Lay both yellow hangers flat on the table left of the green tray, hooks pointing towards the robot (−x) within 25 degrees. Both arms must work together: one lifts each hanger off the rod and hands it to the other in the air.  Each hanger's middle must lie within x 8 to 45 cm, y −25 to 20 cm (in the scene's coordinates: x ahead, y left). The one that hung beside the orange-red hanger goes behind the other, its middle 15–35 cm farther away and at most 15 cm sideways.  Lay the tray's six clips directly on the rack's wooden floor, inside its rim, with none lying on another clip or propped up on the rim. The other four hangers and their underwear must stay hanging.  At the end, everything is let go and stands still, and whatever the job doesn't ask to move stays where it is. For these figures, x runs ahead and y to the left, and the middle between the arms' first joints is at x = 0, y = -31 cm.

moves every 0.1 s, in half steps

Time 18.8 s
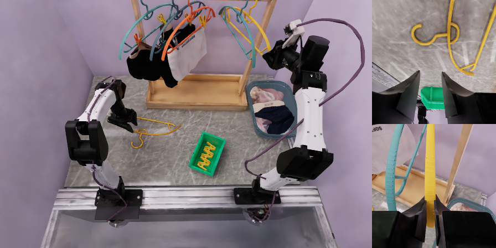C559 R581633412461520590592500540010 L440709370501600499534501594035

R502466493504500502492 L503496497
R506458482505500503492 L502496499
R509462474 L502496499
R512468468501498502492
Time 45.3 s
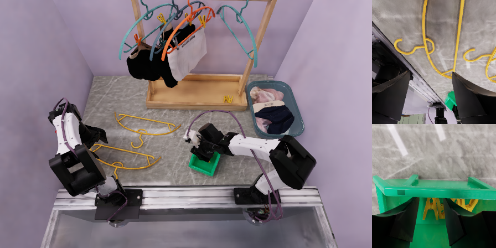C559 R523732347452585522537497593041 L409707341501600500532500595070

hold
R504502502
R504502499
R504502499
R503502497
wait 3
R504510499496500495500
R506520498493500492500
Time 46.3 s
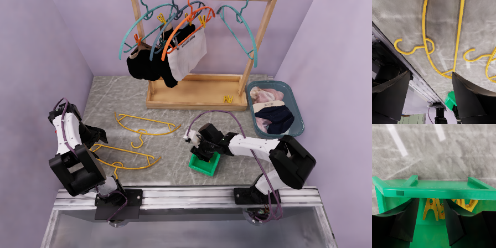C559 R523733347452585521537498593041 L409707341501600500532500595070

R507528496492500491500
R509528495492500491500
R504512499496500495500
R500500503
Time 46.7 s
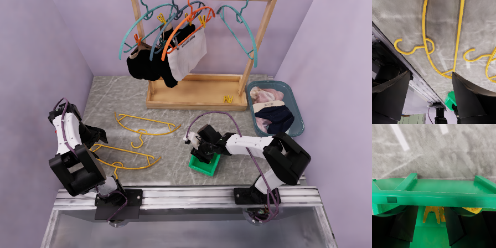C559 R524737346456588518537499593041 L409707341501600500532500595070

R500496503502500499495
R500498503502500499495
R500498503502500499495
R500498503500500500495
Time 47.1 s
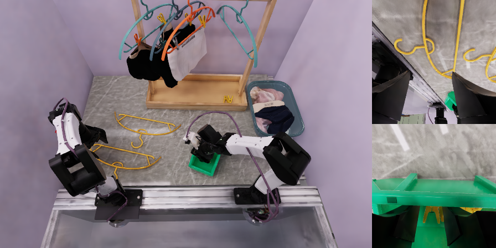C559 R524737346456588518538500593035 L409707341501600500532500595070

R500498503500500500495
R500496503500500500495
R500498503502500499495
R500498503500500500495
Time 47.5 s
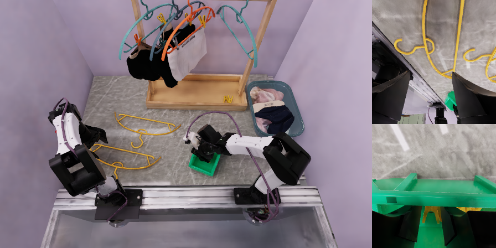C559 R524737346456588518538499593029 L409707341501600500532500595070

R498498501500500500495
R498498501500498500495
R498498501500500500495
R498498501500500500495
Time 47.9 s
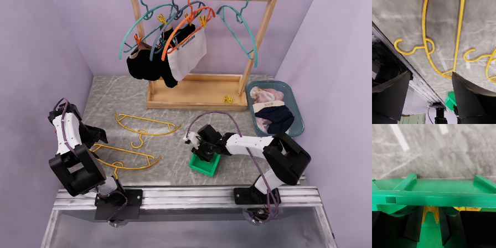C559 R524737346456588519538499593023 L409707341501600500532500595070

R498498501500500500495
R498498501500500500495
R498498501500500500495
R498498501500500500508
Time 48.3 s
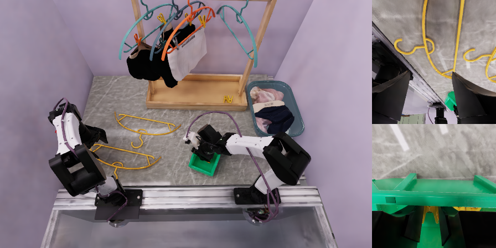C559 R524737346456588519538499593023 L409707341501600500532500595070

hold
hold
hold
R500480500
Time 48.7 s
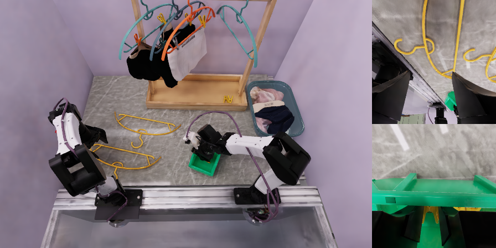C559 R524737346456588518538500593023 L409707341501600500532500595070

R500464500
R500414500
R500368503
R505338515505504506500
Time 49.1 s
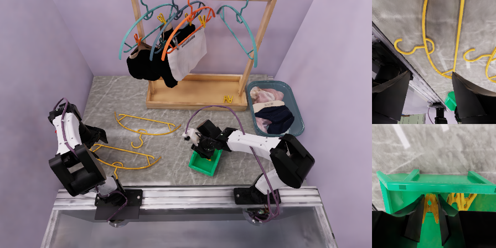C559 R523726347457588518538499592023 L409707341501600500532500595070

R515336524505508503500
R539392564503526500500
R556444602500542497500
R567486648502558499500
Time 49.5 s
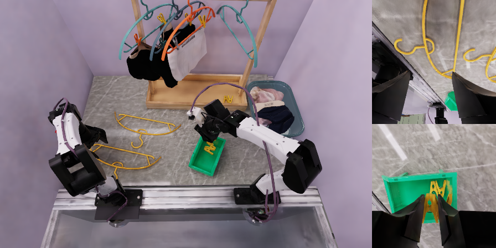C559 R526706357455585528548497588023 L409707341501600500532500595070

R560504678504566502500
R552506695508572506500
R542494709518574511500
R539484720523576515500
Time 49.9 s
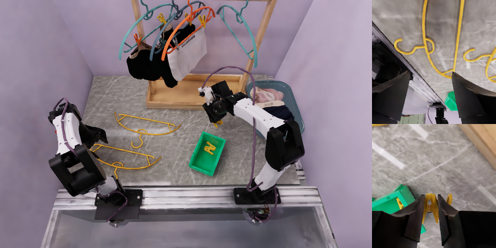C559 R538710388472587541579497562023 L409707341501600500532500595070

R538480726526578515500
R540480719526576512500
R542482709526576512500
R538494679519568510500
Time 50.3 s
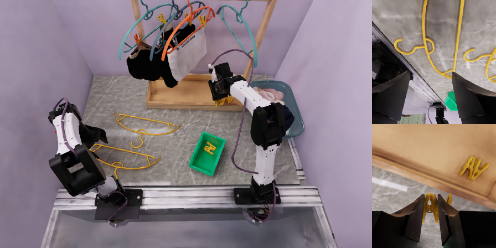C559 R543711418485582555594496533023 L409707341501600500532500595070

R536506656516562510500
R529538607505548506500
R522566568495536504500
R513594531489522502500
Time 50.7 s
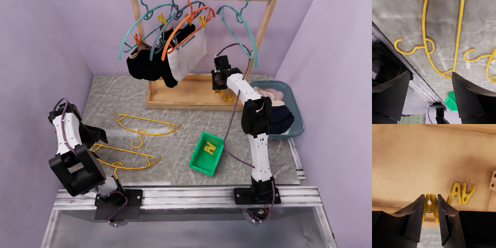C559 R548718440497580560600498507023 L409707341501600500532500595070

R507606518486514502500
R502586509491508502500
R499560511498506501500
R496520514507504502500
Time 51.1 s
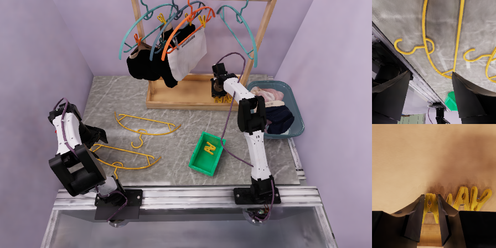C559 R549733439500585552600497504023 L409707341501600500532500595070

R493496516511504504500
R495494515511504504500
R498496510507504502500
R498498507507504502524
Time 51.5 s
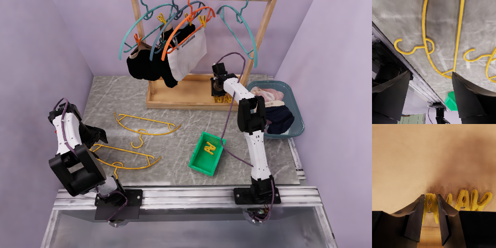C559 R548733441500584554600498503026 L409707341501600500532500595070

R500498506506504500524
R500480506506502500518
R501456504
R500402503514502501500
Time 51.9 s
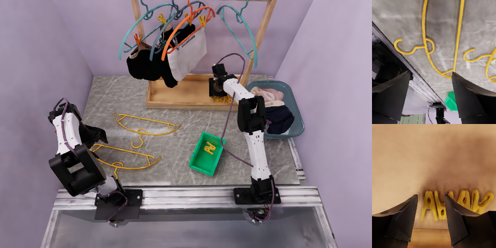C559 R549734441500584554600498502046 L409707341501600500532500595070

R500350500524502500500
R496322483528494499500
R490312467531488500500
R478360422521470497500
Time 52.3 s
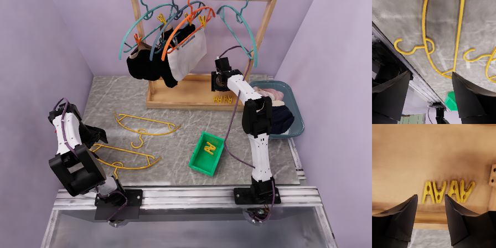C559 R550716438500579562600498503046 L409707341501600500532500595070

R466418392513456494500
R455472352502438490495
R442492334499426490495
R433490318499414490495
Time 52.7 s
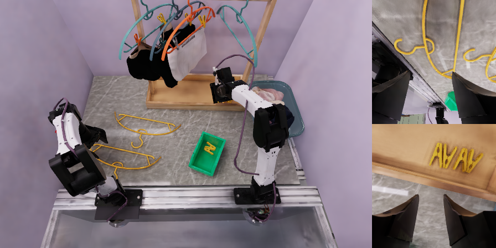C559 R547714413490581557596493526042 L409707341501600500532500595070

R428482309502406493500
R427478302503402495495
R429486295500400494495
R434496301499404493500
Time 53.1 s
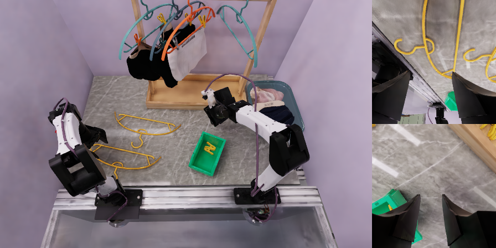C559 R539713382471583547576490564037 L409707341501600500532500595070

R441506305495410491500
R459510342492428491500
R475512379491446492500
R490508430490466495500
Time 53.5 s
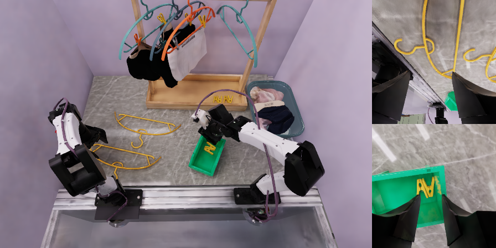C559 R532714360460584536551488585036 L409707341501600500532500595070

R498508457492480497500
R499506472493486498500
R499504477493488498500
R499504477494488500500
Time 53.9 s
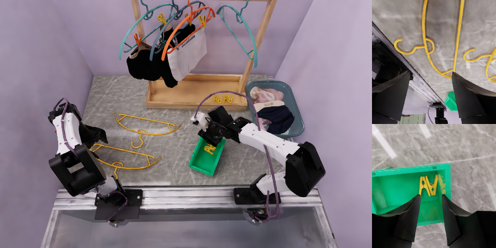C559 R532714359460585534548488587036 L409707341501600500532500595070

R499504477494488500500
R497502481494490500500
R497500484497494500500
R498498491
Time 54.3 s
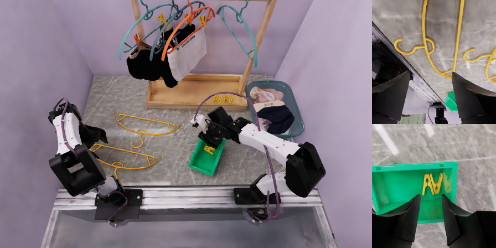C559 R532715356459586530544490589036 L409707341501600500532500595070

R497496497
R501498502
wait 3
R497518505
R491536508
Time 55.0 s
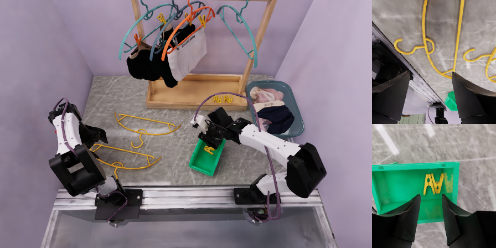C559 R532715356459586529543490590036 L409707341501600500532500595070

R480572514503502503500
R467600523504502505500
R468598525505502506500
R472576526508502506500
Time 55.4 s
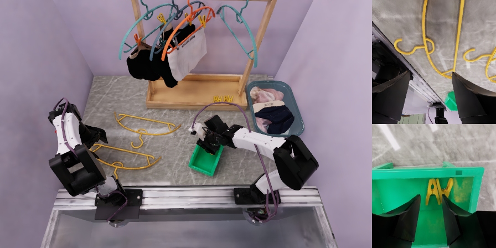C559 R532730354461588526542492590036 L409707341501600500532500595070

R474530531512504511500
R474504531512504511500
R478498524509504508500
R486502517504504505500
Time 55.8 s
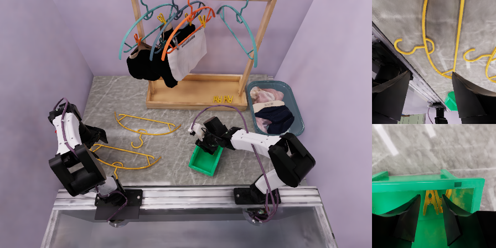C559 R529732357457586529542490590036 L409707341501600500532500595070

R489504512
R491506511
R492504509
R494500508
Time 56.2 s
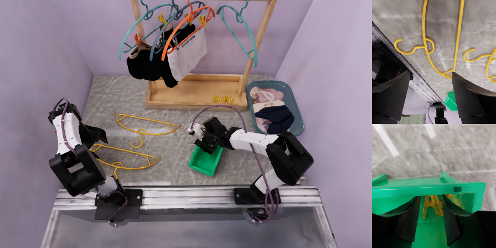C559 R529733357457586529543491590036 L409707341501600500532500595070

R495496507
R497494505
R500496506
R500496503
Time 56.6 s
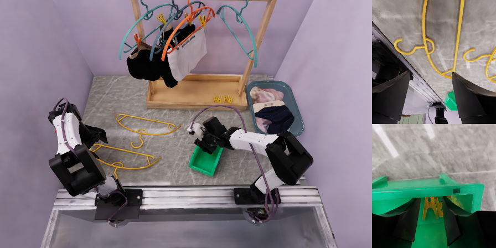C559 R528733358457585530544490589036 L409707341501600500532500595070

R498496504
R498496504
R500496503
R500496503
R498496504
R497496503
R500496503
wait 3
R503510497497500497500
R505520496496500495500
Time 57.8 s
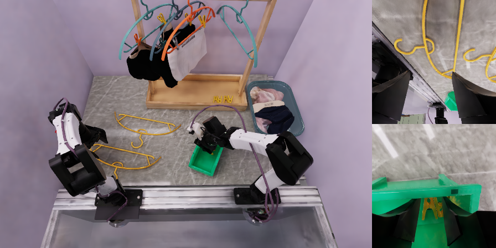C559 R528733358457585530544490589036 L409707341501600500532500595070

R506528495493500492500
R508532493492500491500
R505520496496500495500
R502506499
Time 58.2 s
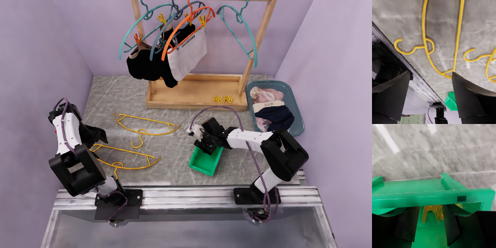C559 R529736357460588527544492590036 L409707341501600500532500595070

R500500500500500500495
R500500500500500500495
R500500500500500500495
R500500500500500500495
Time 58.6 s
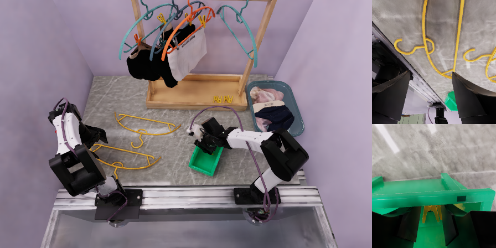C559 R529736357460588527544492590031 L409707341501600500532500595070

R500500500500500500495
R502500499500500500495
R502500499500500500495
R502500499500500500495
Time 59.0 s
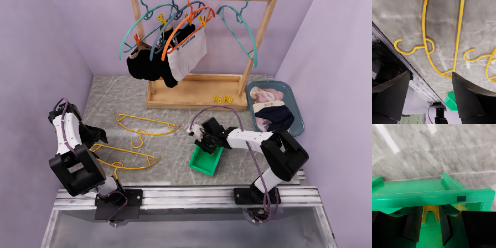C559 R529736357460588527544492590024 L409707341501600500532500595070

R502500499500500500495
R500500500500500500495
R502500499500500500495
R502500499500500500495
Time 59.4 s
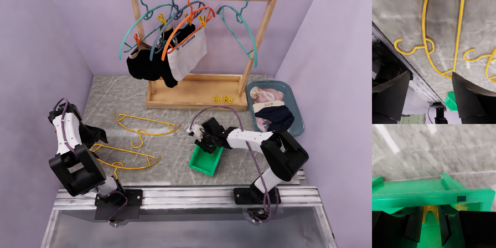C559 R529736357460588527544492590023 L409707341501600500532500595070

R502500499500500500508
hold
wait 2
R499482496
R499462493
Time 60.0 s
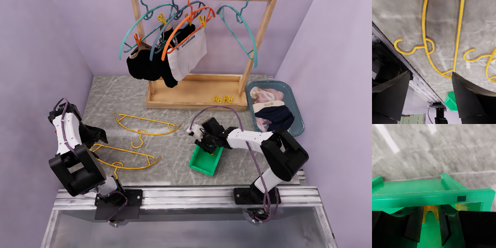C559 R529736357461588527544492590022 L409707341501600500532500595070

R498408486
R495356478
R495336494504506502500
R504350505501514502500
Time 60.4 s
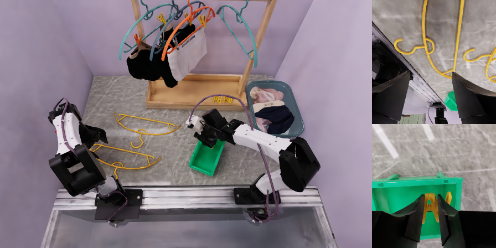C559 R526718358457585531543490590022 L409707341501600500532500595070

R522414560499536498500
R537466611497556497500
R541500670503574500500
R536516704508584506500
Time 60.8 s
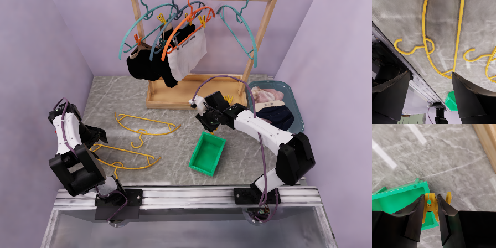C559 R529706376465583543565488575022 L409707341501600500532500595070

R523508723518586511500
R516494737527588516500
R512482738531588518500
R515482732531588518500
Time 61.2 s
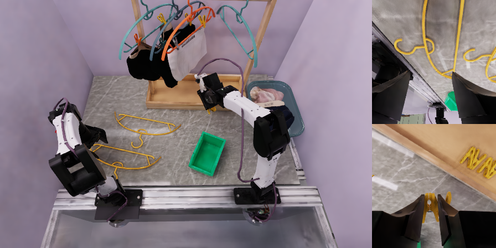C559 R531708410483578560590487543023 L409707341501600500532500595070

R519494703526582515500
R522508679522574513500
R525542624509558508500
R525570581498544504500
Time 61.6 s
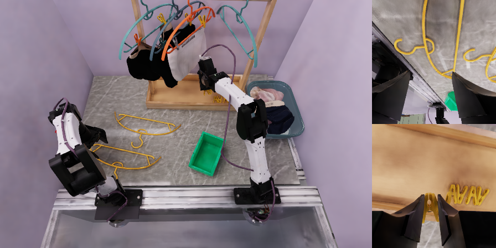C559 R531710438499570572599491511023 L409707341501600500532500595070

R523606539487530500500
R517626520480520499500
R514612507486512499500
R511588504492508499500
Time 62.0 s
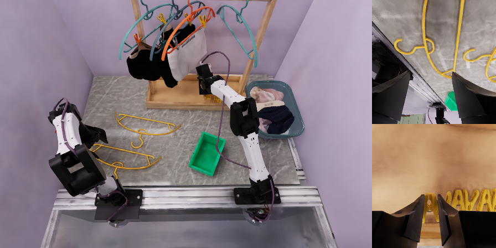C559 R533727440505576565599490504023 L409707341501600500532500595070

R510546502497506500500
R507522508501506502500
R507520505501506502500
R507522505
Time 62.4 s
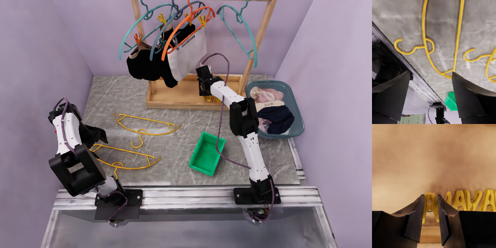C559 R533729441505576565600491503023 L409707341501600500532500595070

R507520505500506500524
R508522503500504500524
R508520501500504500518
R508518501
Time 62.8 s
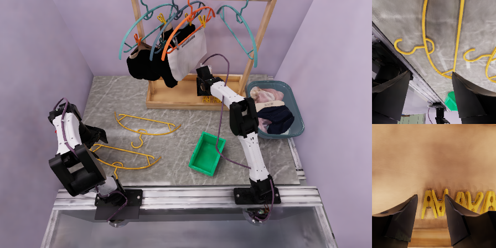C559 R533730441505576565600492502046 L409707341501600500532500595070

R506514498
R503506497
R502504499
hold
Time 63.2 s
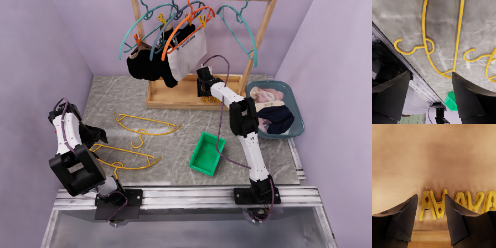C559 R534731441506576565600492501046 L409707341501600500532500595070

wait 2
R500482497
R500466497
R500414494509500498500
R500362494517500498500
R505332485525500502500
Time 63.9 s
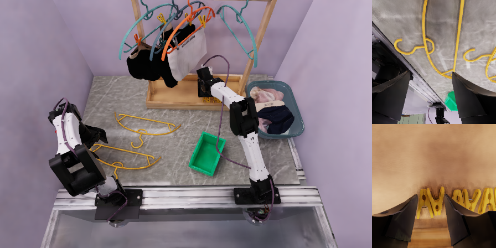C559 R535730440508576564599489500046 L409707341501600500532500595070

R510304475532498504500
R523320446531496508513
R529354430529496509513
R540400408522494510521
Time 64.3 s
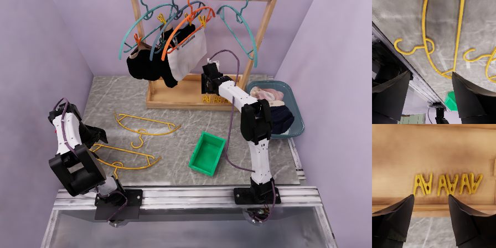C559 R540712430507570571600492498060 L409707341501600500532500595070

R546428400518494511513
R547438404517494514509
R541434412519492516500
R527432442520492517500
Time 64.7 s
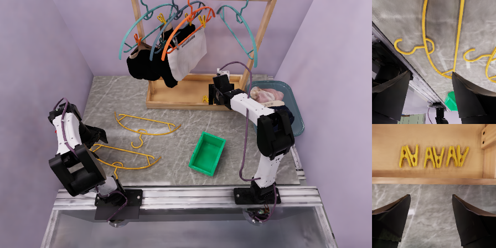C559 R549709412506569572600494498070 L409707341501600500532500595070

R511436464520492514500
R495448488515492511500
R489464496509492508500
R490470501508492506500
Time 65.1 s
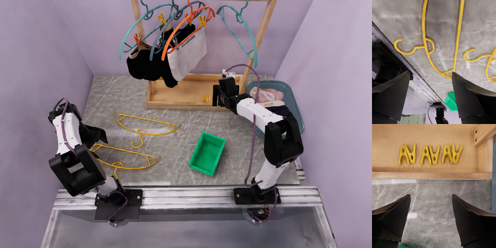C559 R551706409504566575600497497070 L409707341501600500532500595070

R487470500508492506500
R489470499508492506500
R490470501507494505500
R494472500505496503500
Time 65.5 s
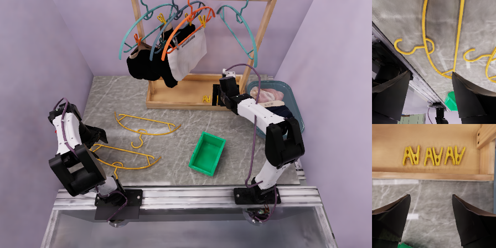C559 R550704409501565576600500499070 L409707341501600500532500595070

R496482501
R498494501
hold
hold
